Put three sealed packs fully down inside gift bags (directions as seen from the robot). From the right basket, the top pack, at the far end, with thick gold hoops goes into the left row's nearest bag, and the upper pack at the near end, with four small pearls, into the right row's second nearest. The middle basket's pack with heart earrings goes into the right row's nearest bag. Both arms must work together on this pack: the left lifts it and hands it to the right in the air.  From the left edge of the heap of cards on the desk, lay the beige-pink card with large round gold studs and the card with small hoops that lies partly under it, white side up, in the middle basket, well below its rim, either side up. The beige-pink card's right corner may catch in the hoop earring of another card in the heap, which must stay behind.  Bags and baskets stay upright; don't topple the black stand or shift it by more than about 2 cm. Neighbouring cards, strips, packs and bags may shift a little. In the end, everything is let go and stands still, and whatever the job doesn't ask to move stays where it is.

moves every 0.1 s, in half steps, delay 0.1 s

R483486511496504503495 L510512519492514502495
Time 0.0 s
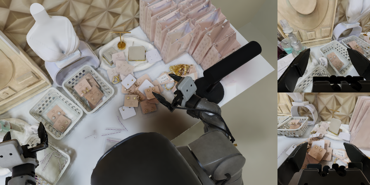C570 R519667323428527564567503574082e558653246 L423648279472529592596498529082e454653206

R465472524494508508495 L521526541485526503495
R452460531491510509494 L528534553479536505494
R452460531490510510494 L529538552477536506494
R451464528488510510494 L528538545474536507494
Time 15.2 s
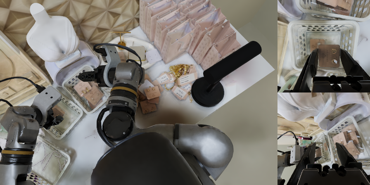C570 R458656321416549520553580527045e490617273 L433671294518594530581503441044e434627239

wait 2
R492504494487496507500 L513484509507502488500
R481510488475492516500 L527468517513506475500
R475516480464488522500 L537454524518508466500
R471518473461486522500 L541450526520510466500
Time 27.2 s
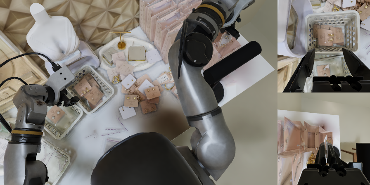C570 R570637347554583514552481417005e524593306 L446664312533586540569507428059e438625250

hold
hold
R504506500 L501506503
R506510501498500504496 L502510505502500501500
R507514504 L502514508503500504500
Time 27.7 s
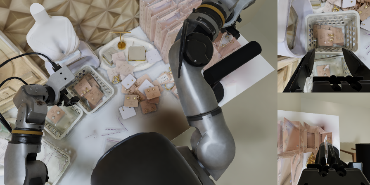C570 R570637347554583514552480417005e525594306 L446664312533585540569507428059e438626250

R506516506499498506496 L502516508
R502516505497498505496 L503520506501498503500
R504516505496498507496 L502520505501498503500
R502516505496498507496 L502520505
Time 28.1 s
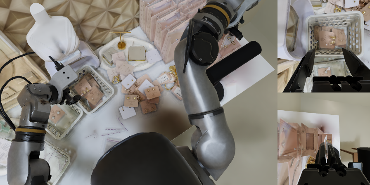C570 R573639348552584513552480417005e528595307 L447666314531585542569510428059e439627251

R504516505496498507496 L502518505504498502500
R502516505497498505496 L502520505
R500518504 L503518504
R496520503 L505512507
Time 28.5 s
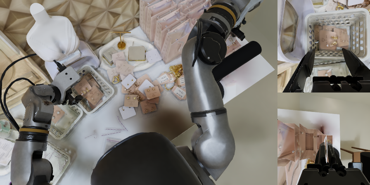C570 R574642348550586511552480417005e532596308 L447669315530585543569512429059e440628251

R497520501 L503514504
R497520501 L503516504
R498516499 L501514503
R498516499 L502516501
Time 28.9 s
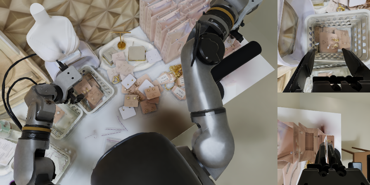C570 R574645349550586511553480417005e531598308 L448670316530585544569512429059e441629252

R499518497 L502516501
R499520497 L504514502
R500520496 L504516502
R500516496 L502514501
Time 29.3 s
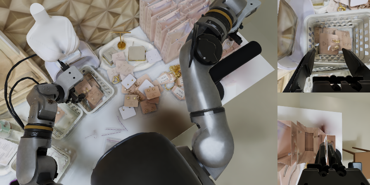C570 R575647348549586512553481417005e531599309 L448672317530585544569512429059e442630253

R498516495 L502514501
R500518496 L503514499
R500520496 L502514501
R500516496 L503514499
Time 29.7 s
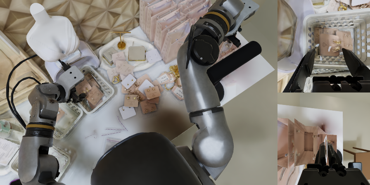C570 R575650348549586512553481418005e530601309 L449673318530585544569512429059e443630254

R500516496 L504516502
R501516494 L504516505
R501516494 L507514504
R500510496 L502510501
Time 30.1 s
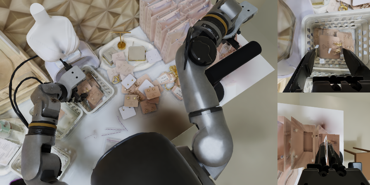C570 R575652348549586512553481418005e530602309 L450675319530585544569512429059e444631255

R502504496 L500506500
R502504496 L498506499
R502504496 L499506497
R500502496 L499506497
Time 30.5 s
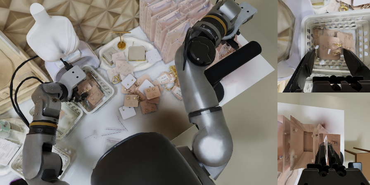C570 R575653348549586512553481418005e529603309 L450675319530585544569512429059e444631255

R499502497 L499506497
L499504497
L499504497
L499504497
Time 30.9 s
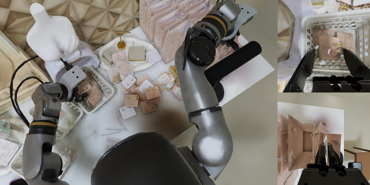C570 R575653347549586511553481417005e529603309 L450675319530585544569512429059e444631255

L499504497
R500500500500500500514 L499504497499500502495
R500500500500500500507 L499504497499500502495
L499504497497500501494
L496504498498498499494
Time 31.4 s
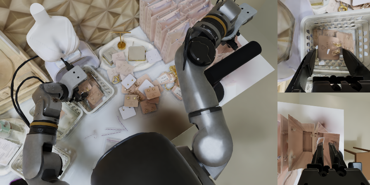C570 R575653347549586511553481417012e529603309 L450675319530585544569513428055e444631255

L496504498498498499494
L498502499500498500494
L498502499500498500494
L498502499500498500494
